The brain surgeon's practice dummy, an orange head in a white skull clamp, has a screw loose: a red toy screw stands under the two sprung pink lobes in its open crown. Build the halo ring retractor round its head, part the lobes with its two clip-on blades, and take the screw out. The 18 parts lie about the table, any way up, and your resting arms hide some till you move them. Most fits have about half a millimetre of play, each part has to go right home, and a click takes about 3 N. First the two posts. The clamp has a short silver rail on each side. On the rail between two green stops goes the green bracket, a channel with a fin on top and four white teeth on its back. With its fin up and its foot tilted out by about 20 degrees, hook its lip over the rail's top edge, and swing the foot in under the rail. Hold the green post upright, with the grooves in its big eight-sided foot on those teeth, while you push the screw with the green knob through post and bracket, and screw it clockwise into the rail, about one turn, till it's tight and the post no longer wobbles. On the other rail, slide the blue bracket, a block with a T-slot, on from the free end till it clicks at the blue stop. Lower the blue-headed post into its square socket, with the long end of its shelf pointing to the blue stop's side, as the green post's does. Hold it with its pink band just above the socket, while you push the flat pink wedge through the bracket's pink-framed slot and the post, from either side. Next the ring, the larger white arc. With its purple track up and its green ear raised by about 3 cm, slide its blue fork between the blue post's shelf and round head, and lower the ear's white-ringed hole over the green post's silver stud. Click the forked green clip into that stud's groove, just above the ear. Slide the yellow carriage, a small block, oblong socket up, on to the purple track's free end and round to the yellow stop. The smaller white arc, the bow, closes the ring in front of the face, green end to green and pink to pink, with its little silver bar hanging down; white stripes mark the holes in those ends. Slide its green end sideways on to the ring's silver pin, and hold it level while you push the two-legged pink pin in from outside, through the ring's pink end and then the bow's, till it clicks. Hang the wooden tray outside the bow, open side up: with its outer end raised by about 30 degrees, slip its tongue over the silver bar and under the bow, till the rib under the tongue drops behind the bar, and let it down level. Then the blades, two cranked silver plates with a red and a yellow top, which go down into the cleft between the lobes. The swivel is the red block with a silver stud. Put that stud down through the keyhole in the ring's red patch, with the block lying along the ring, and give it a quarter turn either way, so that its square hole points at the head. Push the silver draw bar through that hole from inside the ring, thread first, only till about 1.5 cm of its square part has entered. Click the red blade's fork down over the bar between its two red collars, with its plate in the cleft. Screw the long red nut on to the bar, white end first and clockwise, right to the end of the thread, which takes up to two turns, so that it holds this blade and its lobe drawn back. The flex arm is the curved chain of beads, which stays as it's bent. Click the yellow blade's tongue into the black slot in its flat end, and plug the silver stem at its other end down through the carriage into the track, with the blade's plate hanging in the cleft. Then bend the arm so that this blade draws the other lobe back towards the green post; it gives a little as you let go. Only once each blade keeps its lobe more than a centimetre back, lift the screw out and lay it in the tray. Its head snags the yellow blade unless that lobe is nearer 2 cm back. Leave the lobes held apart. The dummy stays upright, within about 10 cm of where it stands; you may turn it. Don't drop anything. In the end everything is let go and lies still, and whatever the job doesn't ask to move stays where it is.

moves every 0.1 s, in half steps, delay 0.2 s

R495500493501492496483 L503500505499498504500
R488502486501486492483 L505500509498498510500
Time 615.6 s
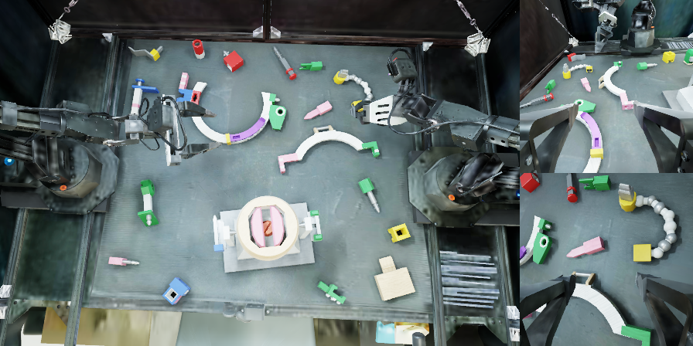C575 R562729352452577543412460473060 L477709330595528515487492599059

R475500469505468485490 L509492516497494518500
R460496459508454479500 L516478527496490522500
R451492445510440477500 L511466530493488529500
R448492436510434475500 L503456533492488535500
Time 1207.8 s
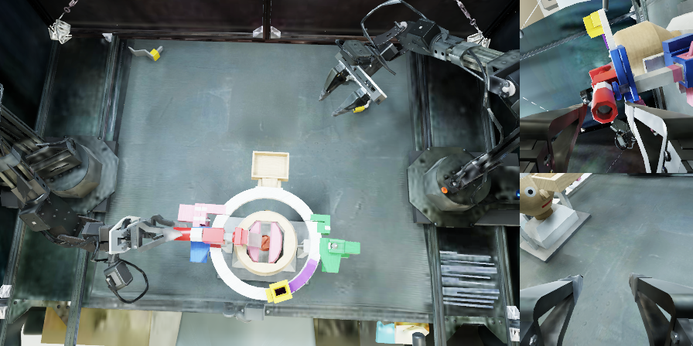C575 R544719351430555455543483411045 L465695271600497497497401488041

R636572558542528471500 L497496491373506507500
R638570548540526468500 L497496491373506505500
R599564529527518474500 L497496491373506505500
R559560512515512482500 L497494493375506505500
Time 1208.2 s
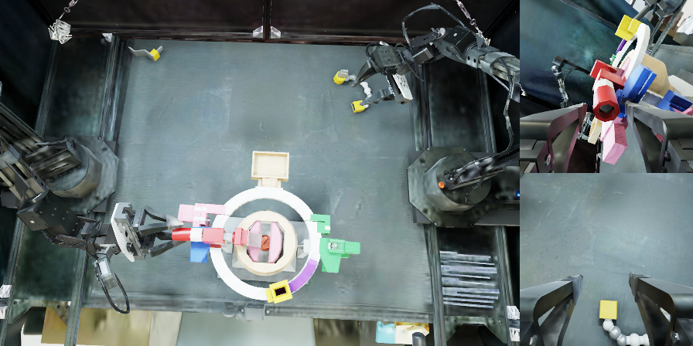C575 R566730363435574486526505404045 L465694270600498497501421562041

R521550497506504491500 L497494493375506505500
R503542492499502494500 L499498496375506507500
R498532487 L498500498377506507500
R498524486494500497500 L500500500379504508500
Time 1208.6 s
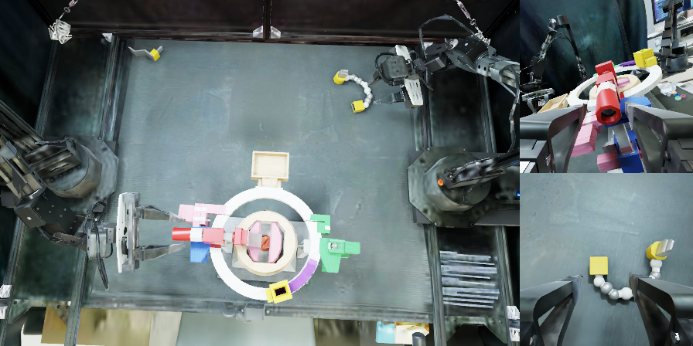C575 R572735367439579496522512403045 L465693270600498496504480598041

R503518484 L499502504426502506500
R505516485 L499504504471502501500
R505516485494498499500 L497506504
R504516487 L497506504
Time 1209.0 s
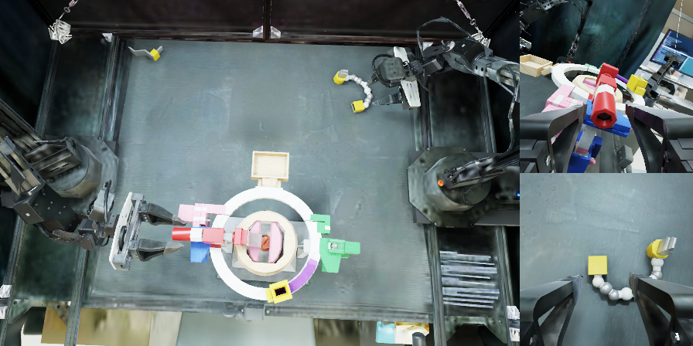C575 R572737367440580497521512403045 L465691270600498495506542591041

R502516486494498499500 L499508504
R504516487494500499500 L499506504
R504516487494500499500 L499506504
R504516487494500497500 L497508504
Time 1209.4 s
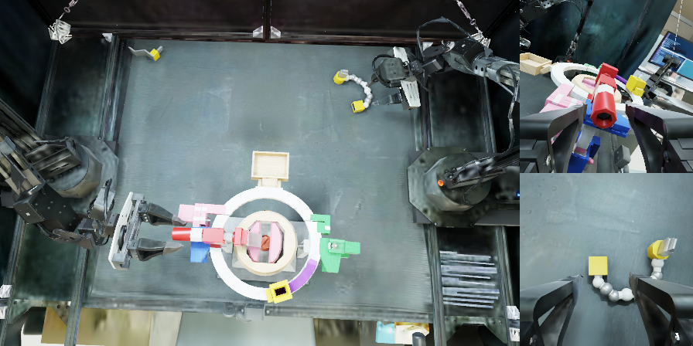C575 R571737367439580497522513403045 L465691270600498494506542590041

R504516487494500497500 L499508506
R504516487494498497500 L499508504
R505516485492498499500 L499506504
R504516487492498499500 L499506504
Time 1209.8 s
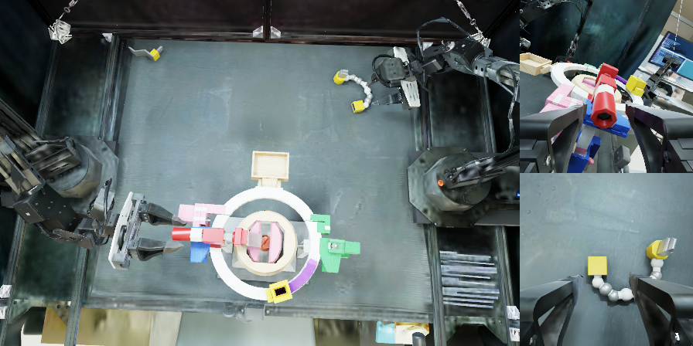C575 R571737367440580497522513403045 L465691270600498494506542591041

R504514487494498497500 L499508504
R504514489 L499508504
R504514490 L497506504
R504514489 L497506504
R504512489 L497508504
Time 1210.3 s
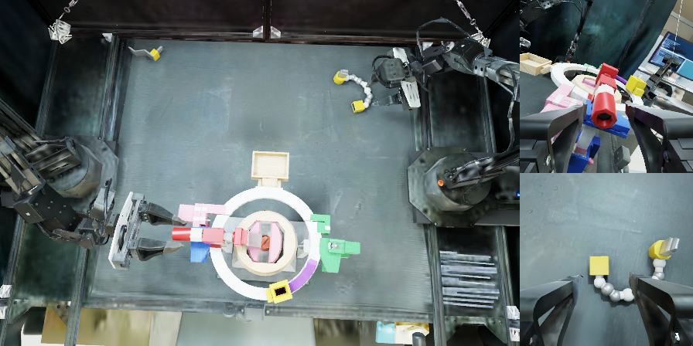C575 R572737366440580496522512403045 L465691270600497494506542590041

R504514487 L499508504
R504512489 L499508504
R504512489 L497508504
R504514487 L499508504
R504512489 L499508504
R504512489 L497508504
R504514489 L497508504
R502512488 L499506504
R504514487 L499506504502500502460
R504514487 L497508504502500502460
R502512488 L497508504502500502473
R502512488 L499506504500498502474
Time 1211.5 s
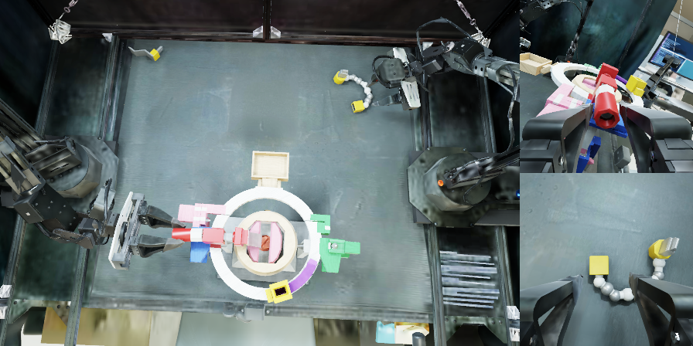C575 R572737366440580496522512403045 L465692270600498494506542590027

R504512489 L498506502500500502474
R504514487 L500506502502500502474
R504514487 L498506502
R504512489 L498506502
R504512489 L500506502
R504512489 L498506502
R502512488 L498506502
R504512489 L500506502
R502512488 L500506502
R502512490 L498506502
R502510488 L498506502
R502512488 L498506500
R502512488 L498506502
R502512488 L500506502
R502510488 L498506502
R502512488 L498506502
R501510492 L500506502
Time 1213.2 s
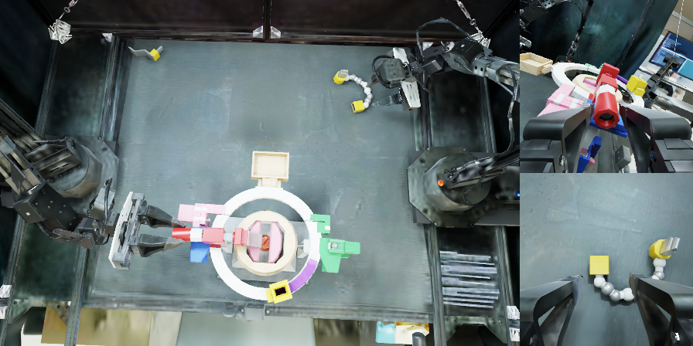C575 R572738366440580496522512403045 L465692270600498495506542590027

R501510492 L500506502
R501508492 L498506502
R501508492 L498506502
R501508492 L498506502
R501506494 L500506502
R501506494 L500506502
R501506494 L498506502
R501506494 L498506502
R501506494 L500506502
R501506494 L500506502
R503504496 L498506502
L498506502
L500506502
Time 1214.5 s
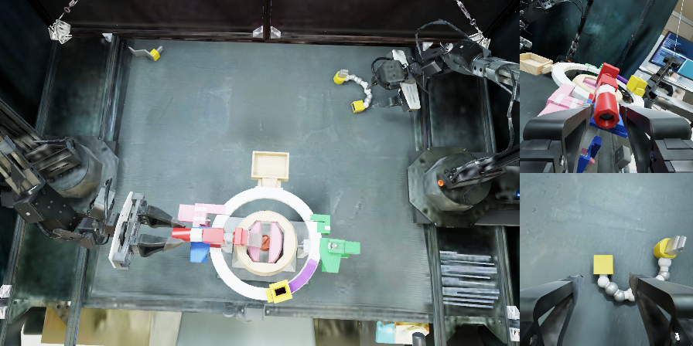C575 R572739365440580495523510403045 L465692270600498495506542590027

L500506502
L498506502543498499490
L498506502586498496490
L498506500608496496490
L498506498612496497490
L501506496612496497490
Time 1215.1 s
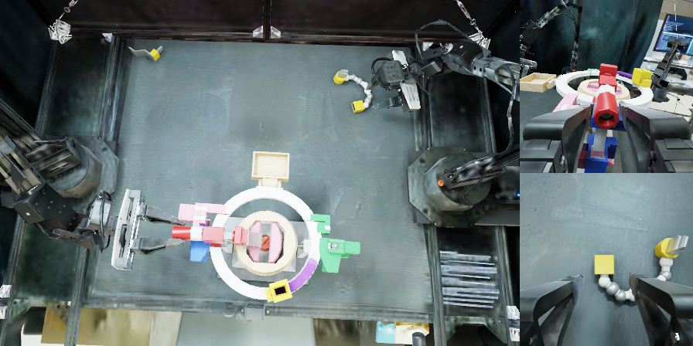C575 R572739365441580494523510403045 L465692270600498495505509599027

L501504496612496495490
L501506496612496495490
L499506496612496497490
L499504496610496496490
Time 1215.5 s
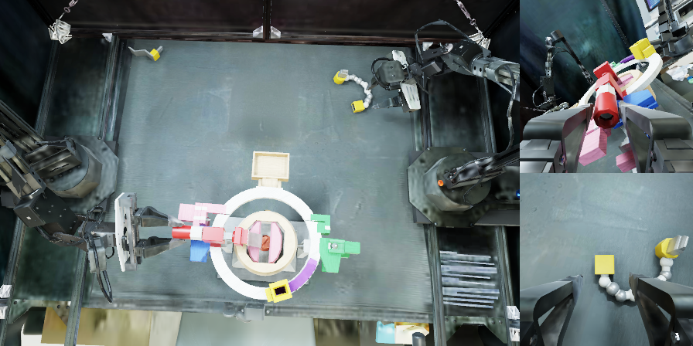C575 R572739365441580494523510403045 L465693270600497495502439579027

L499504496610496496490
L498504498610496496490
L498504498610496496490
L499504496608498496490
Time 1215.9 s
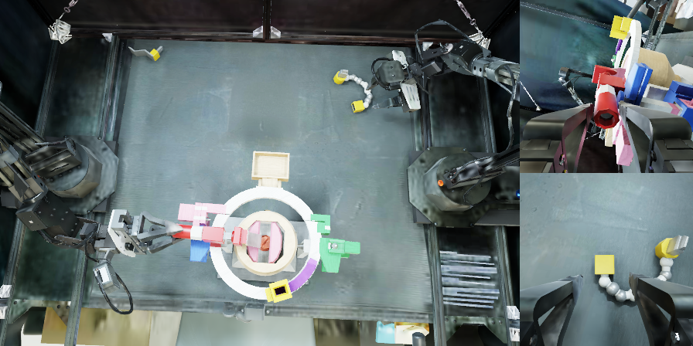C575 R572739365441580494523510403045 L465694270600497496498402517027

L498506498610498494490
L498504500610498494490
L498506502612496495490
L499506504612496495490
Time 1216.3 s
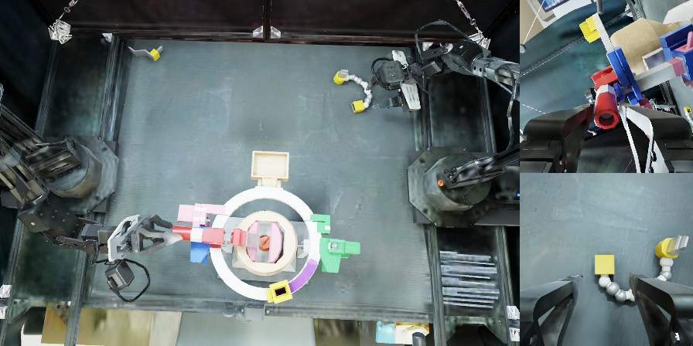C575 R572739365441580494523510403045 L465694269600497495495415448027

L500506502612496495490
L497506504612498495490
L497506504612496495490
L499506506612496495490
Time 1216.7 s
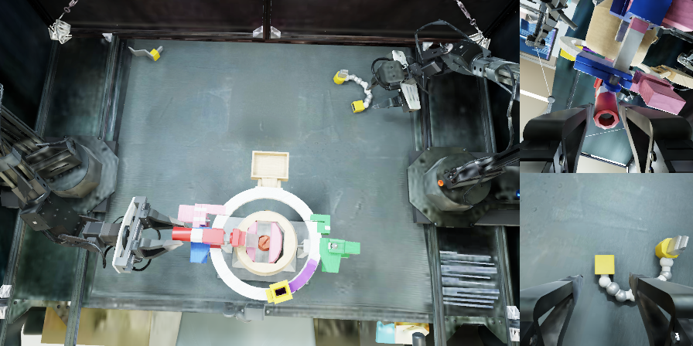C575 R572739365441580494523510403045 L465694270600497495494472404027

L499506506612496497490
L497506506614496497490
L497508506614496497490
L497508506612496497490
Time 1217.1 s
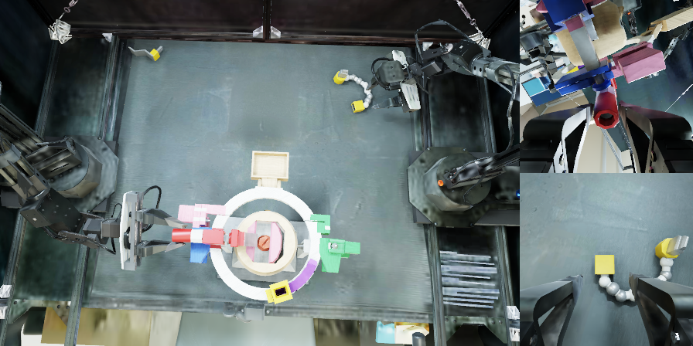C575 R572739365441580494523510403045 L465693271600497494497552414027

L497508506612496497490
L499508506614496497490
L499506506614496495490
L499506504614496497490
